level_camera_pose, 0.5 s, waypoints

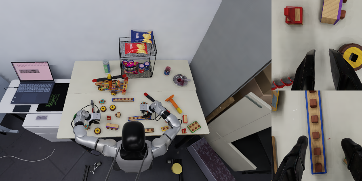R 83 1094 465, -51 86 -1, -1 1 100, 45. L -274 1109 400, 50 87 0, 1 0 -100, 19. Camera 1169, 1 85 53, 100 -2 0
R521774366449586499499501600045 L432777350550587500501500400019

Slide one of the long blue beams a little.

R518776363450586495491501600046 L432777350550587500501500400020
